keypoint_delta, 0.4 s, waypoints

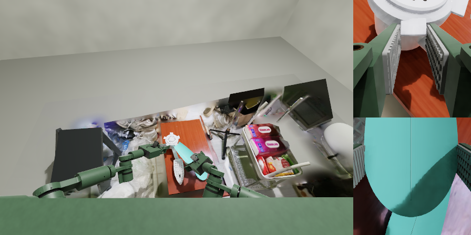R 93 905 379, -21 83 51, 74 -21 64, 72. L -65 923 477, 52 67 52, 82 -22 -53, 21. Base. Camera 1010, 0 79 62, 100 0 0

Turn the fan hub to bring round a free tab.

R495502509503498501495501496 L500500500490503507510497494
